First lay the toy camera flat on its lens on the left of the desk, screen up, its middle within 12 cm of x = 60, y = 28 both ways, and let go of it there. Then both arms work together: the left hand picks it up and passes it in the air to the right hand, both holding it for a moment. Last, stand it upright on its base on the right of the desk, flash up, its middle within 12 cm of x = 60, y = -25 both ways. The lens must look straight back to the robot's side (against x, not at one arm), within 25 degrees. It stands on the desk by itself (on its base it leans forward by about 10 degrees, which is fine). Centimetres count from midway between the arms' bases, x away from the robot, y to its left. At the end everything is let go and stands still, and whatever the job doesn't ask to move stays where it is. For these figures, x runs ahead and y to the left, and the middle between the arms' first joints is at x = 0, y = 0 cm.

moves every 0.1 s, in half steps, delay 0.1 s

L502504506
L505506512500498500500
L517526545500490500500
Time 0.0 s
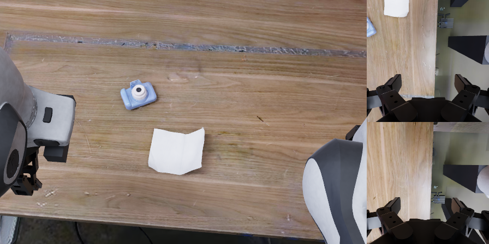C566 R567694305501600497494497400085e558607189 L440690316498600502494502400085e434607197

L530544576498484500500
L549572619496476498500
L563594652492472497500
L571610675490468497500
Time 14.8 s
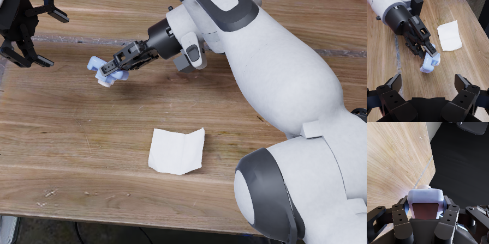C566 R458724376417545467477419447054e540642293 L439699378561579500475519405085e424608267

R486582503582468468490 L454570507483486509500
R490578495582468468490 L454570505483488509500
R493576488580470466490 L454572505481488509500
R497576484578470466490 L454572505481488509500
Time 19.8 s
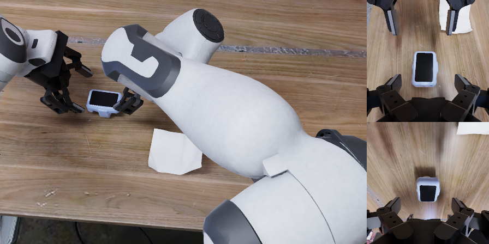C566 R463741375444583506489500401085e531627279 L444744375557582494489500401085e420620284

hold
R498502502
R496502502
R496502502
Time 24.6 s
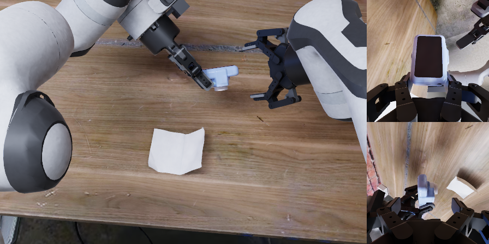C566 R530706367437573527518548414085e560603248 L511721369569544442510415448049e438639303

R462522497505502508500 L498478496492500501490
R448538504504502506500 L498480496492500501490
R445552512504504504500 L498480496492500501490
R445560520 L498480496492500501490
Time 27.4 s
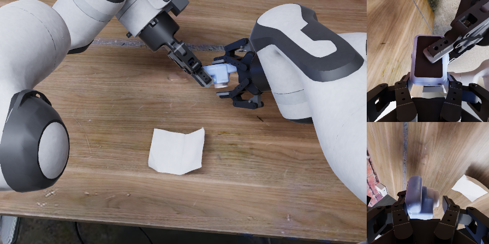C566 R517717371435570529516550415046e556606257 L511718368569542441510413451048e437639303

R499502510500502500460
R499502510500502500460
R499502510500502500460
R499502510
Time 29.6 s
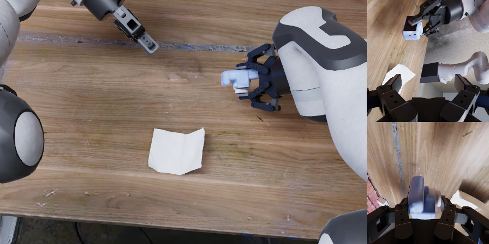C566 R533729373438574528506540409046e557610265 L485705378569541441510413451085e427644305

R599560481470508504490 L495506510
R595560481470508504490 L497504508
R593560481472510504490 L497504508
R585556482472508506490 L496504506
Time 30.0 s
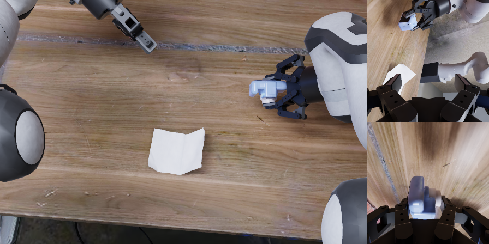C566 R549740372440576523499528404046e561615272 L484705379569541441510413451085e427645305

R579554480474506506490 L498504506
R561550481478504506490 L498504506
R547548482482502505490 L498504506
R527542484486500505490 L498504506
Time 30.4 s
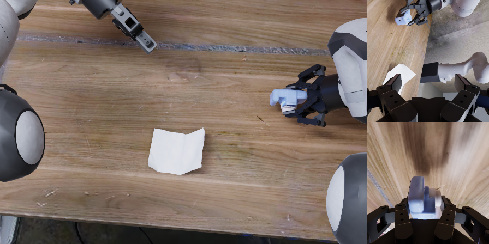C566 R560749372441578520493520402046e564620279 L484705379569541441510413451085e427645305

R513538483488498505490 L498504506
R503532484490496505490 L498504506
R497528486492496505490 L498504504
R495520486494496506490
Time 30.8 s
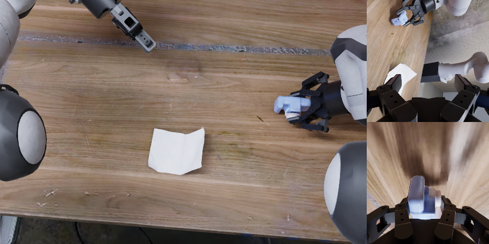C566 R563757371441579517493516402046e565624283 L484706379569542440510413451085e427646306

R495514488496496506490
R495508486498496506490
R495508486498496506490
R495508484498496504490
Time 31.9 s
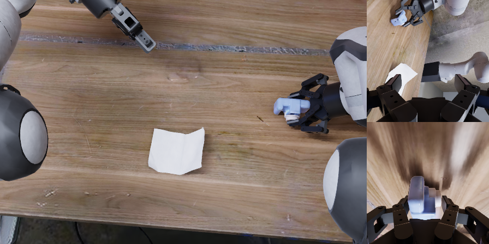C566 R562759371440579516493515401065e565626285 L484706379569542440510413451085e428646306

R499488490500498504520
R501474492500498504509
R511438491
R521408486
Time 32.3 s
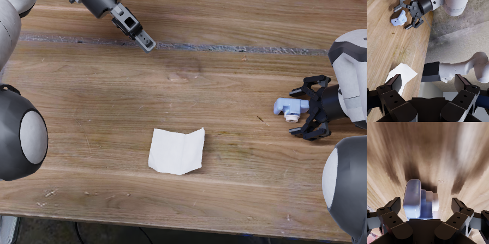C566 R563760371440579516493515401085e566625284 L484706379569542440510413451085e428646306

R529376480
R532354472
R530356468
R523368460
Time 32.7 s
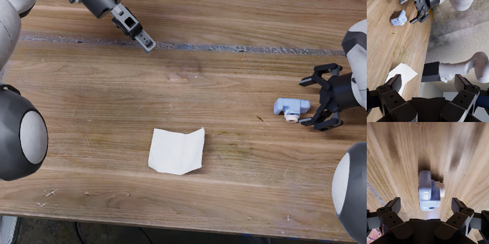C566 R568746374440578517493517402085e567621280 L484706379569542440510413451085e428646306

R513404455
R502436452494498502500
R496462450494498502500
R494476452492498503500
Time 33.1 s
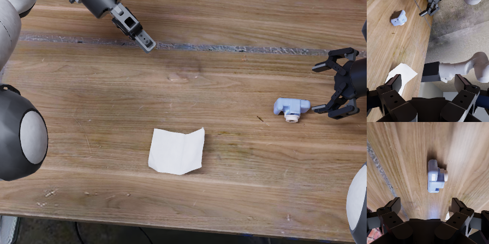C566 R570736374440578519493518402085e568617275 L484706379569542440510413451085e428646306

R494480452492498503500
R495478456494498502500
R495476456494498502500
R495476458494498502500
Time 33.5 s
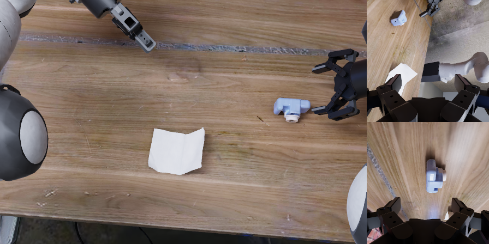C566 R570736373440578518493517402085e568616274 L484706380569542441510413451085e428646306

R495476458494498502500
R495476458494498502500
R495476458494498502500
R495476458494498502500
R495474464
R498474474
R499478484
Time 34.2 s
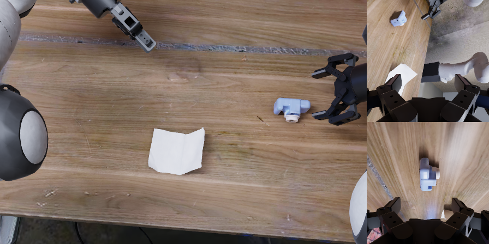C566 R570735369439578515493514401085e568615273 L484706380569542441510413451085e428646306

R499486492
R500492496
R500494498
R500494498
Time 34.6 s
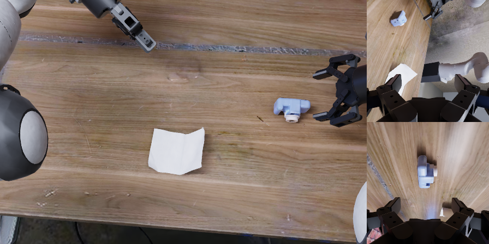C566 R570734368439578515493514401085e568614271 L484706380569542441510413451085e428646306

R500494500
R500494500
R500494500
R500494500
R500494500
R500494500
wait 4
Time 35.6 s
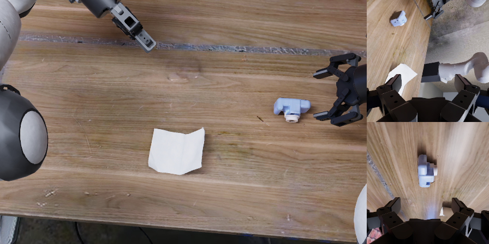C566 R570733368439578516493515401085e568614271 L484706380569542441510413451085e428646306

hold
hold
hold
hold
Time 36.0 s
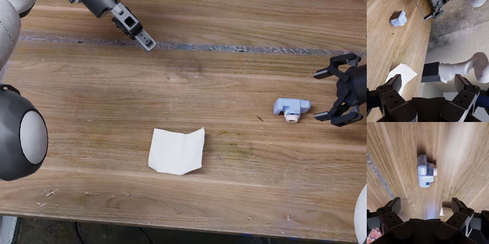C566 R570733368439578516493514401085e568614271 L484706380569542441510413451085e428646306

hold
hold
hold
hold
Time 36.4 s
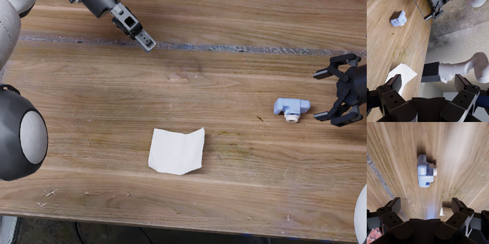C566 R570733368439578516493514401085e568614271 L484706380569542441510413451085e428646306

hold
hold
hold
hold
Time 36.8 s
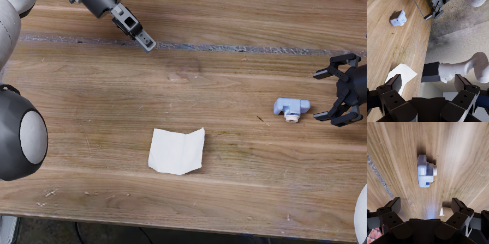C566 R570733368439578516493514401085e568614271 L484706379569542440510413451085e428646306

done
